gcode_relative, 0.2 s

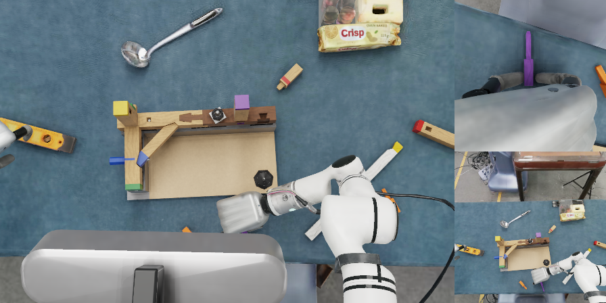R 217 -78 7, -33 -9 -94, -27 96 0, 16, tips 4 100 114, -9 117 145, -17 78 93, -35 75 87, -51 83 81. L 374 367 213, -1 -28 -96, 74 -64 18, 38, tips -1 88 124, 19 121 151, 18 81 75, 34 84 74, 51 87 68. Camera 226 -42 1136, 15 0 -99, 0 -100 0

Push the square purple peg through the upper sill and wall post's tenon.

T1 G91 G1 X-0.4 Y-0.1 Z-0.6 A0.0 B0.0 C0.0 S0.0
T1 M100 (thumb) 0.2 0.5 -1.4
T1 M100 (index) 0.0 -1.7 -0.6
T2 G91 G1 X0.0 Y0.0 Z0.0 A0.0 B0.0 C0.0 S42.9
